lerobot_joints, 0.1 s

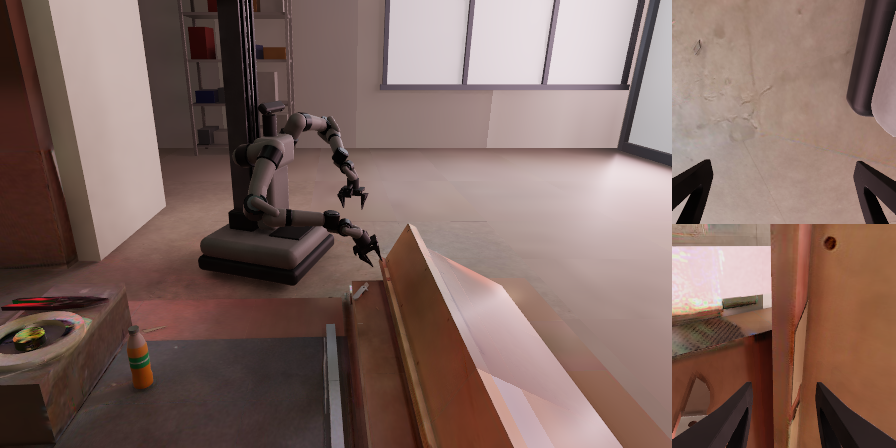R joints -12 49 -27 -111 -46 8 -52, 527 -188 186, 49 19 -85, 79 31 53, 40. L joints -55 74 -74 -141 -6 58 -58, 307 190 275, 0 1 -100, -100 -2 0, 89. Camera 917 -1715 915, -32 88 -34, 94 34 0
{"right_j1.pos": -12.2, "right_j2.pos": 49.4, "right_j3.pos": -26.6, "right_j4.pos": -111.3, "right_j5.pos": -45.5, "right_j6.pos": 7.6, "right_j7.pos": -51.8, "right_grip.pos": 44, "left_j1.pos": -54.6, "left_j2.pos": 74.1, "left_j3.pos": -73.7, "left_j4.pos": -141.1, "left_j5.pos": -5.8, "left_j6.pos": 57.8, "left_j7.pos": -57.7, "left_grip.pos": 99}

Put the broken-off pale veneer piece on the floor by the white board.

{"right_j1.pos": -13.0, "right_j2.pos": 45.5, "right_j3.pos": -26.8, "right_j4.pos": -105.8, "right_j5.pos": -47.5, "right_j6.pos": 5.9, "right_j7.pos": -50.9, "right_grip.pos": 44, "left_j1.pos": -54.6, "left_j2.pos": 74.1, "left_j3.pos": -73.7, "left_j4.pos": -141.1, "left_j5.pos": -5.8, "left_j6.pos": 57.8, "left_j7.pos": -57.7, "left_grip.pos": 100}
